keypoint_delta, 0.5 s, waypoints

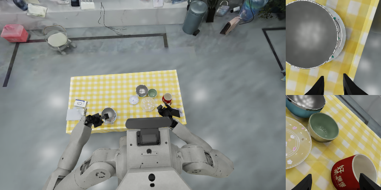R 181 1225 367, -24 49 84, 73 -49 49, 58. L -340 1226 229, 22 96 17, 33 9 -94, 24. Camera 1361, 1 94 35, 100 -1 0

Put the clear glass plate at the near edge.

R471555485504504489410493478 L500500500502500496499500504
